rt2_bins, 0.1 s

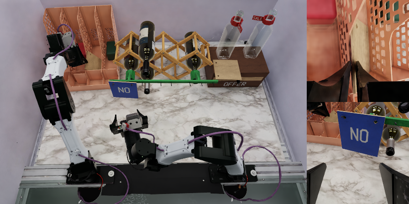R 198 143 187, 96 26 10, 26 -96 0, 85. L 542 386 107, 73 -24 -64, 0 -94 35, 9. Camera -170 42 941, 49 -1 -87, -1 -100 0

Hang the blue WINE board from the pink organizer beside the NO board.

0 128 128 128 128 128 128 2 128 128 128 128 128 128 255
